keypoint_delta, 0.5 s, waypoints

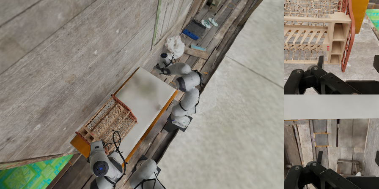R 234 1446 882, 6 100 6, -79 1 61, 88. L -322 1004 3, -39 88 27, -57 0 -82, 84. Camera 1576, 0 93 37, 100 0 0

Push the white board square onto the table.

R511492516493502501498500493 L500500500498500496502500504
